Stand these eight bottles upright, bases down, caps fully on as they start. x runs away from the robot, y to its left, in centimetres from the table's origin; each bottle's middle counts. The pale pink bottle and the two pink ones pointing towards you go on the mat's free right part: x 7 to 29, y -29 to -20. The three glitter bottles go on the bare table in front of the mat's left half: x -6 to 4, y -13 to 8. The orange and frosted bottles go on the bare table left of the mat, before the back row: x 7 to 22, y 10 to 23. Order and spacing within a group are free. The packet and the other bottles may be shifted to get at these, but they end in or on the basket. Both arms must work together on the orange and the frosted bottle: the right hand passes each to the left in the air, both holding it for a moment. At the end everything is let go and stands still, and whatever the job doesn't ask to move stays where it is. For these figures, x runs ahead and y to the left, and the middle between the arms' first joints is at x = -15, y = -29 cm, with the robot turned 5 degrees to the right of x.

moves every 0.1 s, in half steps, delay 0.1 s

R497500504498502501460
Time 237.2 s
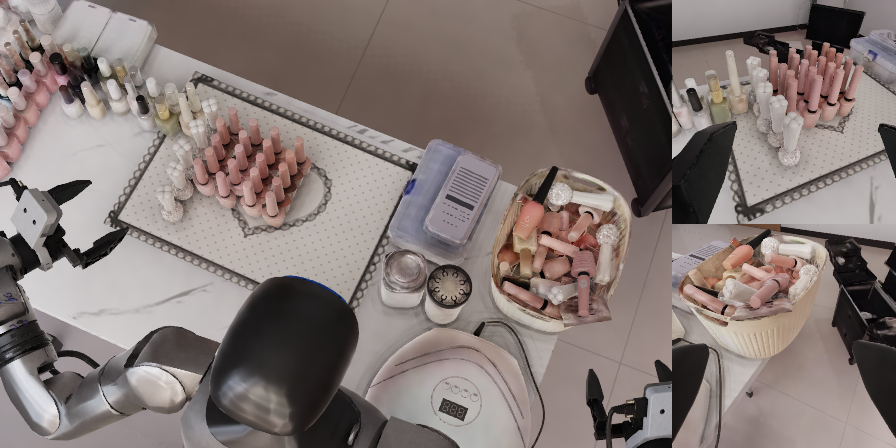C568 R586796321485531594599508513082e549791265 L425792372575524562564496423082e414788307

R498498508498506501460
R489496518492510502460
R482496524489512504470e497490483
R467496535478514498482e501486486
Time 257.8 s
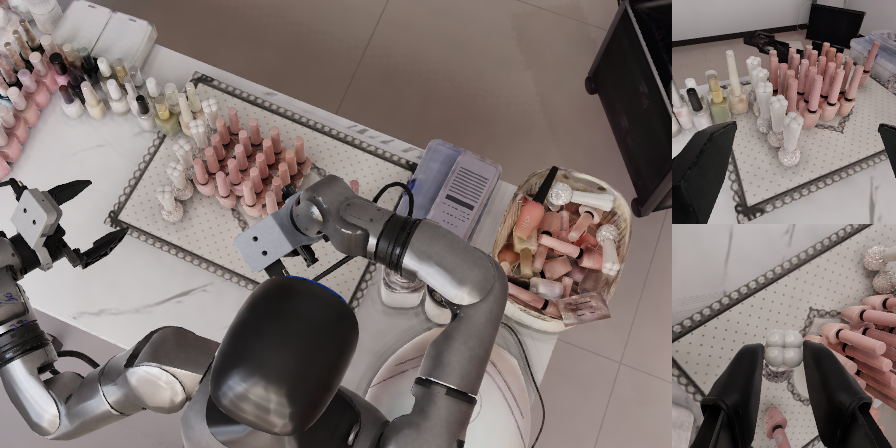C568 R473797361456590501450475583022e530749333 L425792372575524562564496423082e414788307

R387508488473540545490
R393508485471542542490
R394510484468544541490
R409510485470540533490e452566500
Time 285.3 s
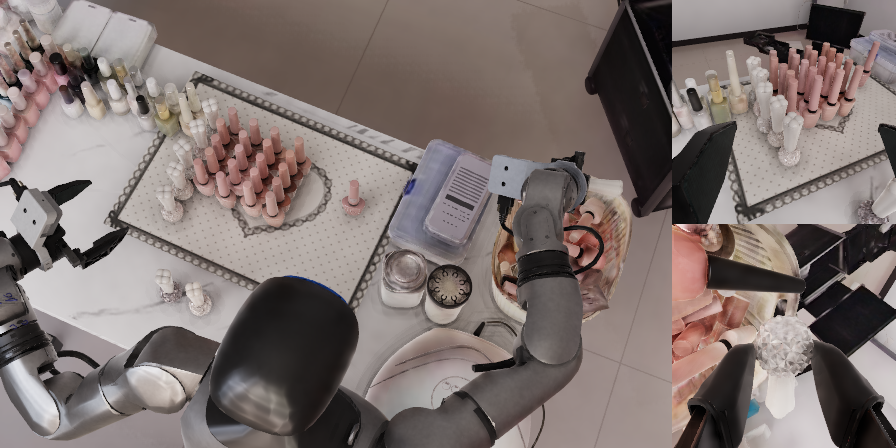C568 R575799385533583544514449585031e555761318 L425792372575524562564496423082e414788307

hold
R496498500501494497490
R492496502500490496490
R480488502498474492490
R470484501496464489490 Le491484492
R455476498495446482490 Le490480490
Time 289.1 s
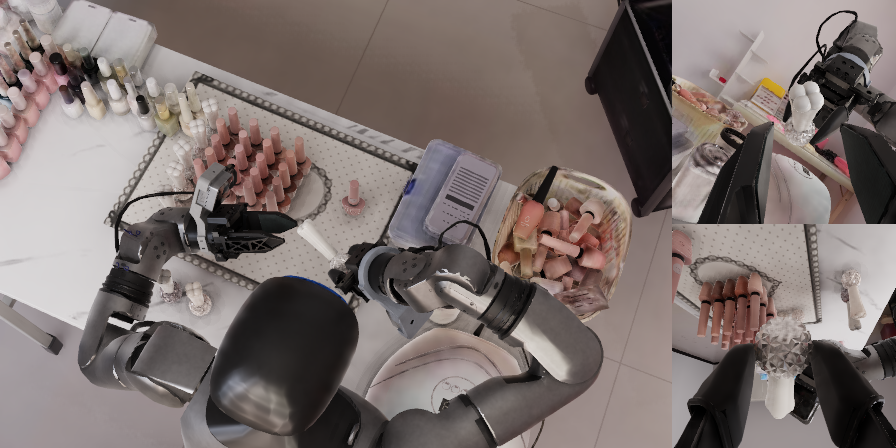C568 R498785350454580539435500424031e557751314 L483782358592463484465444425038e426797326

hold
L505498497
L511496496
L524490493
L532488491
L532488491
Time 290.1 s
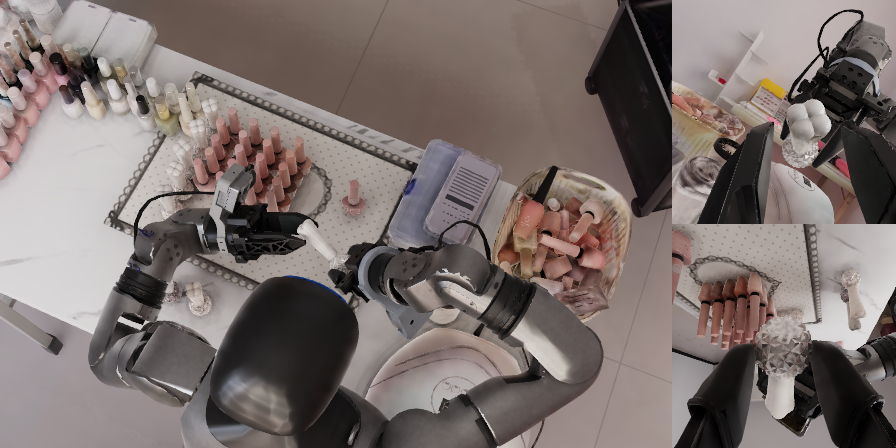C568 R498785350454580539435500424031e557751314 L490779357592464484465445424038e429799327

L506498499
L502500499500500500462
L502500499500500500462
L502500499500500500477
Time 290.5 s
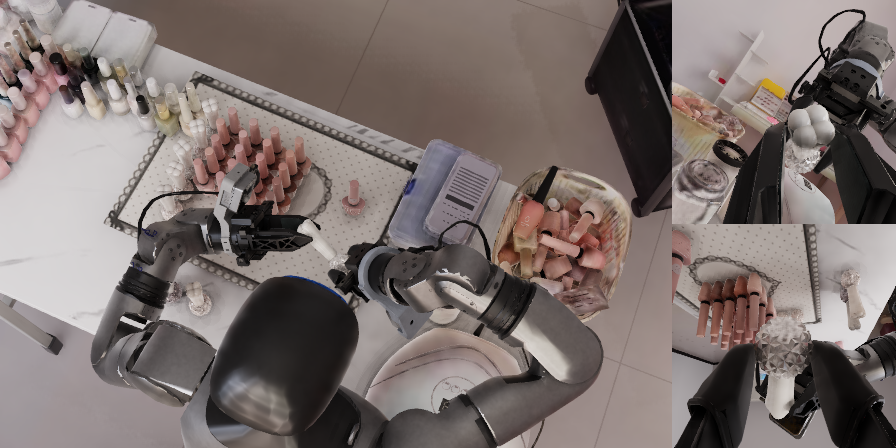C568 R498785350454580539435500424031e557751314 L491779357592464484465445424023e429799327

L501500497500500500478
L501500497500500500478
L501500497500500500478
hold
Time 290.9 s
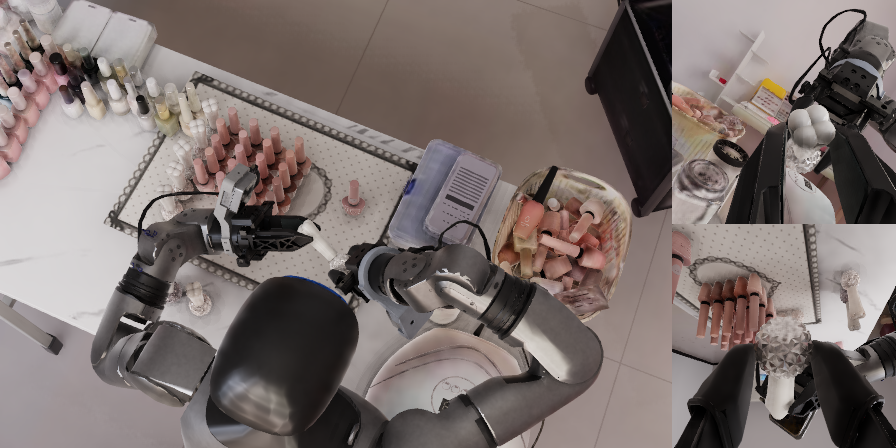C568 R498785349454580539435500424031e557751314 L491779357592464484465444424022e429799327

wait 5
R498498501501500502514
R498498501500500500514
R498498501502500499512
R505504497 L500502504
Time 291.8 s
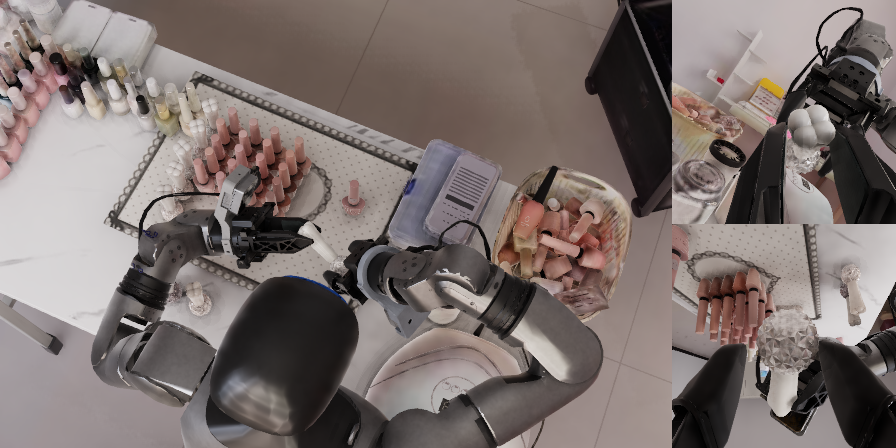C568 R497784350453579540434499425043e557751314 L491779356592464483464445425022e429799327

R505504497 L500502504
R503504496 L500502504
hold
R506494494
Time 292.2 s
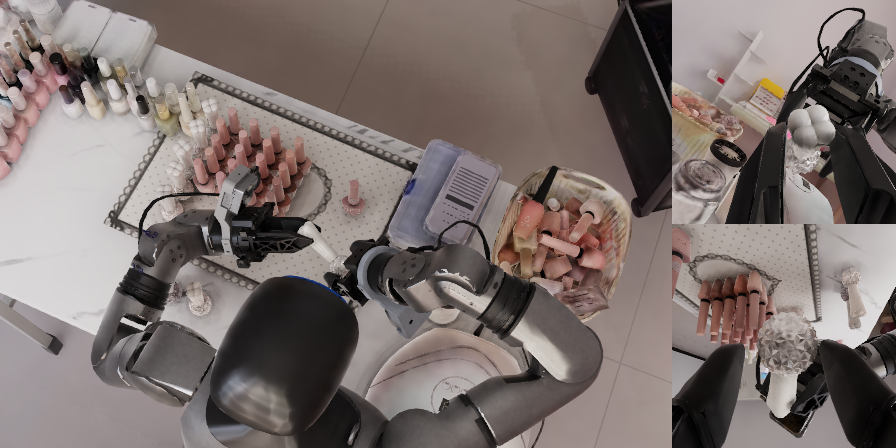C568 R498785350454579540435500424043e557750313 L491779356592464484465444425022e429799327

R511484491
R518466483
R519452473500498504500
R537446472498510508476 L493502504503496501490
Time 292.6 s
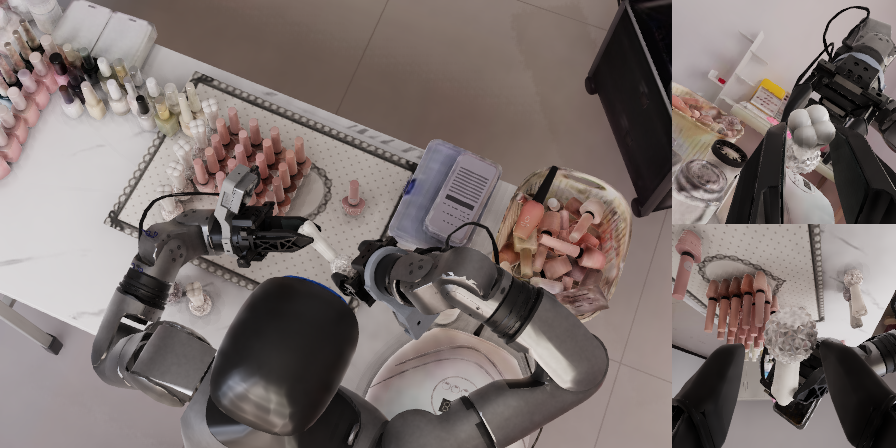C568 R501781348455579541434502425043e558748310 L491779356592464484465444425022e429799327

R551448472495520512476 L485504506504490503490
R568468487486540520485 L467512514506478506490
R576488501481552527500 L451516519510468510490
R585508512476562532500 L430524526517456518490
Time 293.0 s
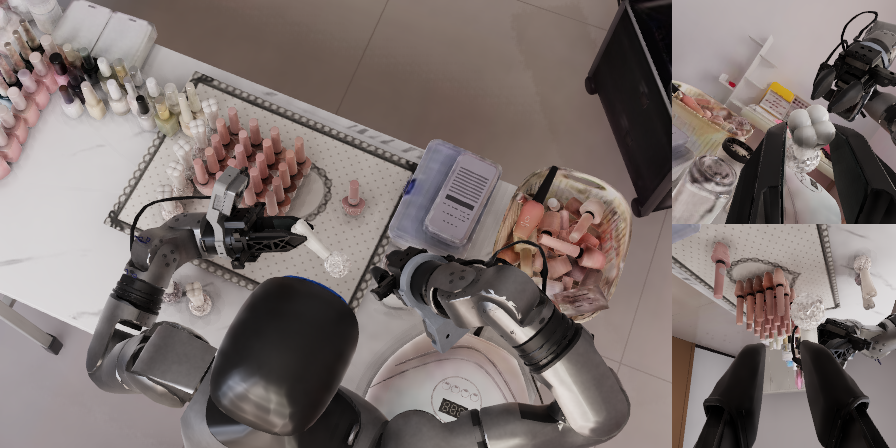C568 R513774346459578547419492441020e562745297 L487781358594466493475444421022e427798322

R587516520477566533500 L415526529521446525490
R588522522479566532500 L405528531523442533490
R589524523479568532500 L402526530526442538490
R593528523484568532500 L398526527524444546490
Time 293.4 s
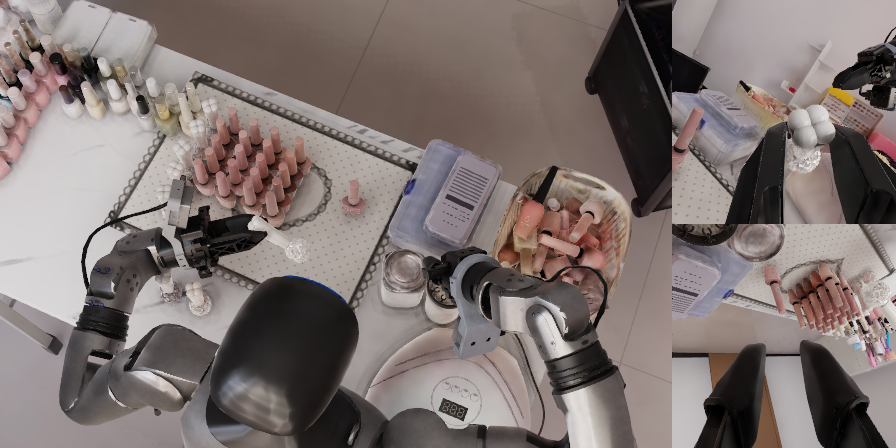C568 R528777348464578552407474475020e563747288 L474787362596481518506450414022e421795312

R594528525485568531500 L396528524522446552490
R596532524489568529500 L396530519518450556490
R596532524491568528500 L396530515515452558490
R600534522493570525500 L392532508509456561490
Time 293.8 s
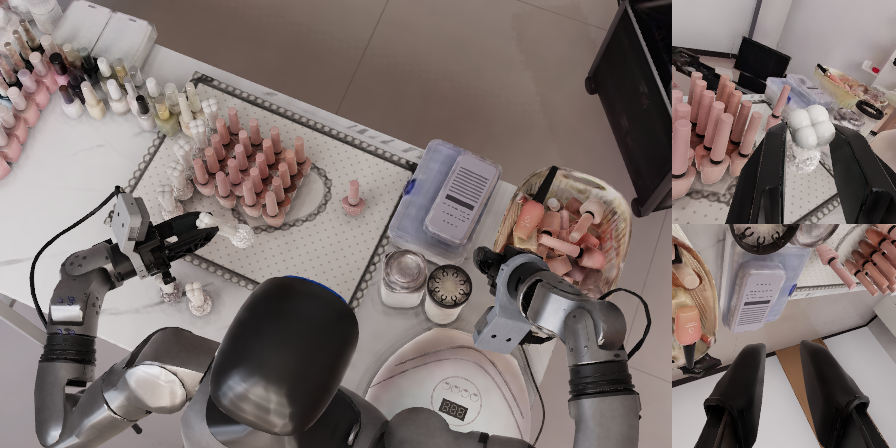C568 R546783353476578558412457520020e563748284 L455793367587509549549470418022e417789301

R600534522495570524500 L391532502506458563490
R601538521497568523500 L396534494499464560490
R604540522499568523500 L403534486495470556490
R592540524502562520500 L419532479492478546490
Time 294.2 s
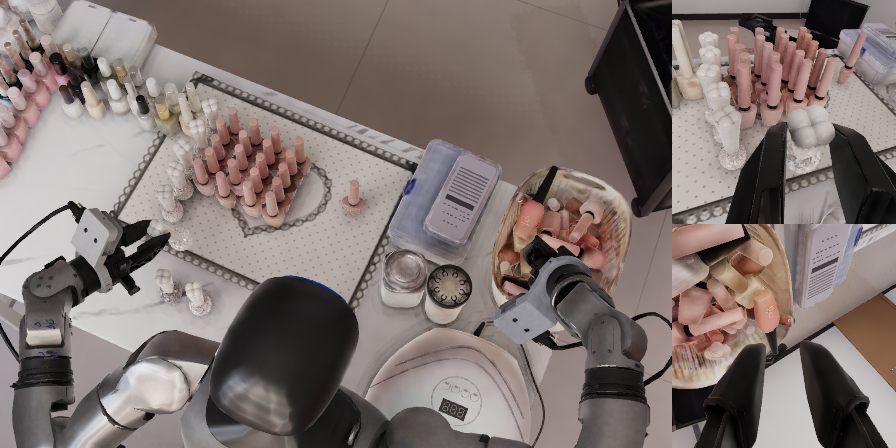C568 R563790357490577563433449553020e563750284 L438800366567535565572490431022e416783294

R583540525503556517500 L431532475488482539490
R560538526502544512500e507534521 L444530474486486528490
R544536526501534511500e507538524 L453532474484488525490
R527514528507522505500 L464532477485490518490
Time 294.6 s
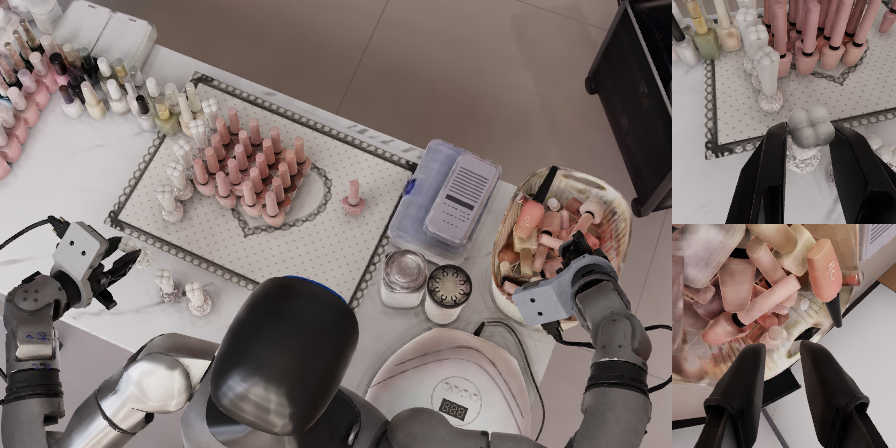C568 R573801360501579562454445570020e564754287 L430805362555550566577498437022e415780290

R518500529507516501500 L470534480487492514490
R511502515504508500500 L480534486489494509490
R508500507 L482532489492496507490
R507498501 L486526492494496506490
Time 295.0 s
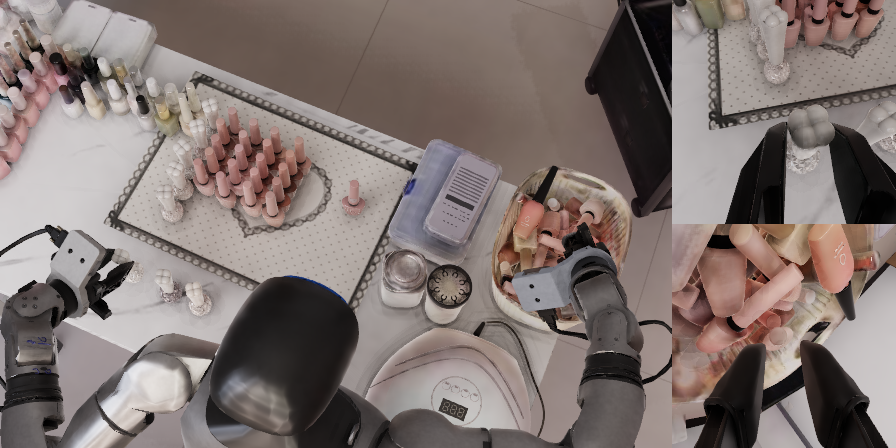C568 R575801363503577564459443571020e565758290 L428810360552556565579499438022e416779289

R504498500 L487524493496496505490
L489520492496498505490
L487518493
L487512493
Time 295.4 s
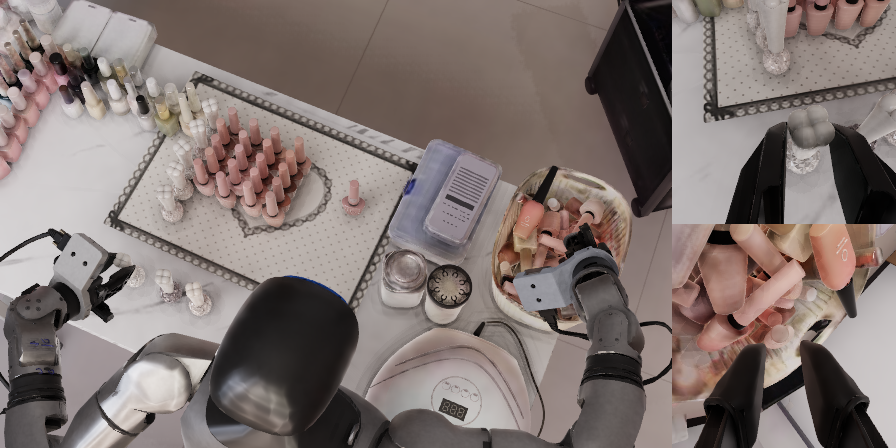C568 R575801363504576564459442571020e565758290 L427813360551557564579498439022e416780289

L490508494
L490504494
L490504494
L489502492
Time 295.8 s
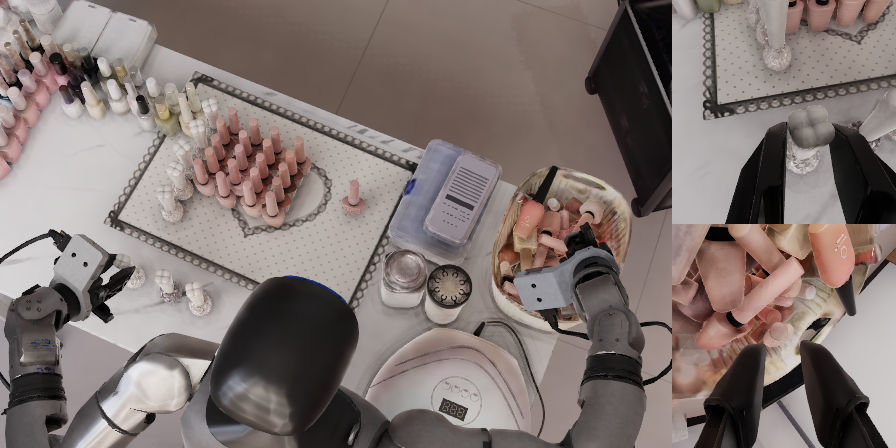C568 R575801364504576565459442571020e565758290 L427814360551557564579498439022e416781289

L490502494
L490502494
L492500498
L495500498
hold
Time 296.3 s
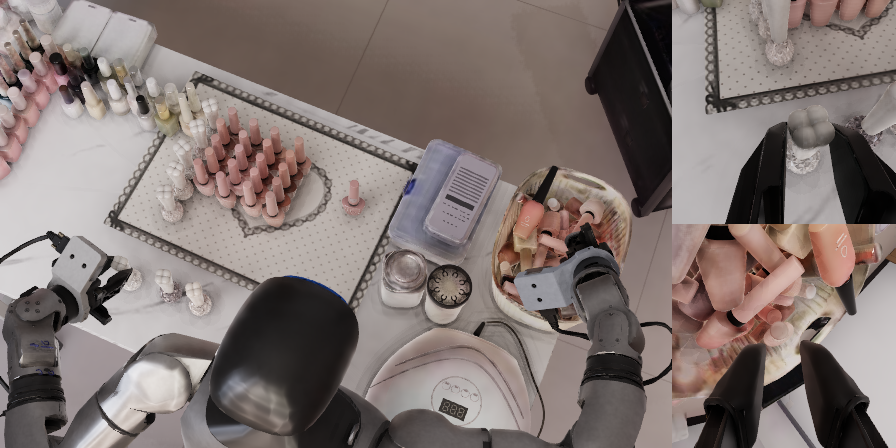C568 R576801364504576565459442571020e565758290 L426814359550558564580499439022e416780289

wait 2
R502504503 L500504500
R501506506 L500506500
R504514511500498500500 L500506500
R504520516498496501500 L503504501
R504522516 L504502500501500497514
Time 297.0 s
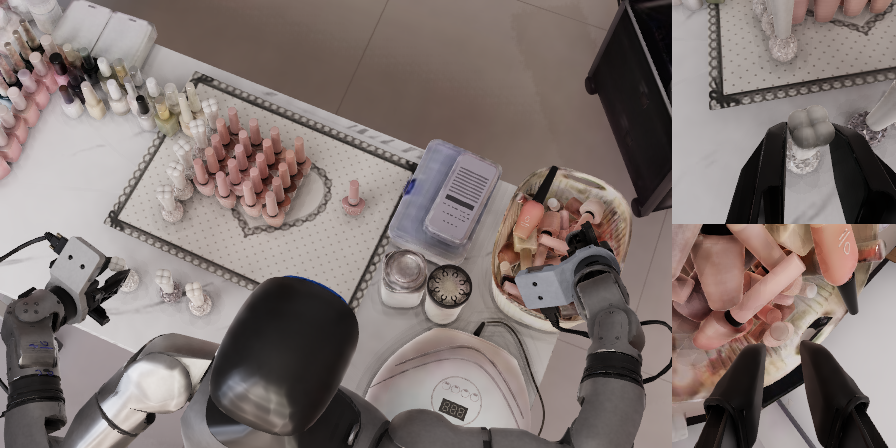C568 R576803365504576565459442570020e565759291 L425815359549559564580500440022e416780289

R503518514500496500500 L504502500501500497514
R502514512 L504502500502500499512
R498514513 L503500501
R497512511 L500494496
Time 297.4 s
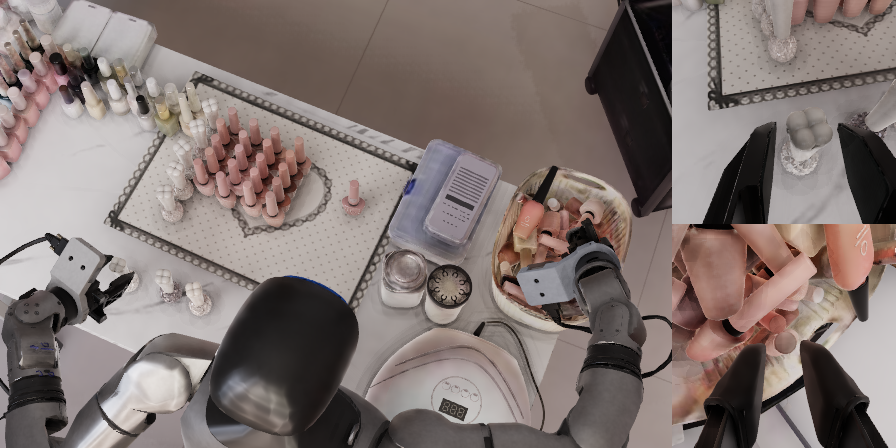C568 R577805367503576565458442570020e565761294 L426815359549558565580499440035e416780289

R497512511 L496488493
R498508508 L488476484
R498502505 L483466478
R497498504500498500480 L478446473
